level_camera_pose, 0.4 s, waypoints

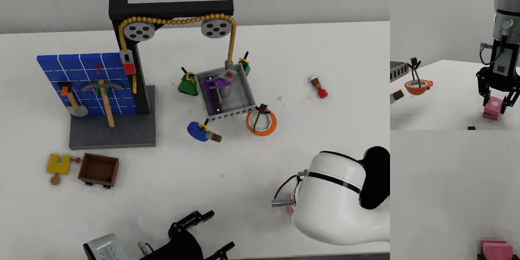R 191 765 186, 14 97 18, 3 18 -98, 29. L 33 721 128, 82 26 51, 53 -1 -85, 53. Camera 794, 0 92 40, 100 0 0
R548691297514597518503518402029 L508680282582526551553499415053

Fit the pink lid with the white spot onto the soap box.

R549692297508599509503508400018 L508680282582526551553500415053
